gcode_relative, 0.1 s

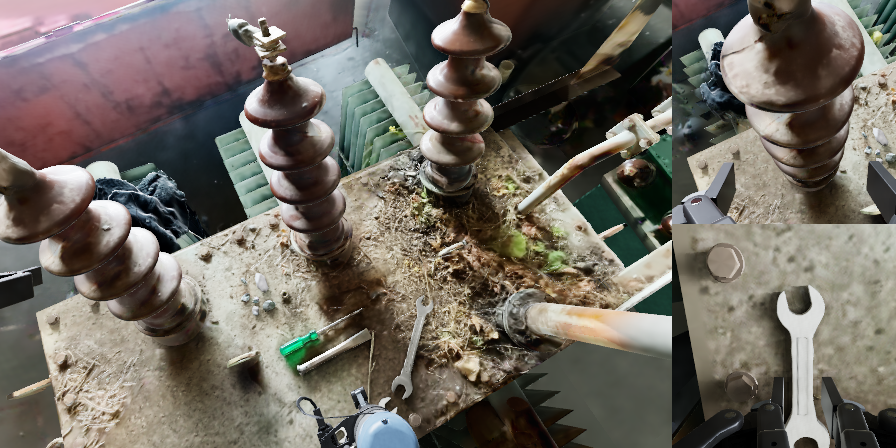R 163 -121 25, -1 -1 -100, 93 37 -1, 27. L 374 345 433, 49 2 -87, 1 -100 -2, 87. Camera 250 -44 857, 39 -3 -92, -4 -100 2

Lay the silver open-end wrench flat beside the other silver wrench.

T1 G91 G1 X0.2 Y0.0 Z5.9 A0.0 B0.0 C0.0 S35.8
T2 G91 G1 X0.0 Y0.0 Z0.0 A0.0 B0.0 C0.0 S87.4
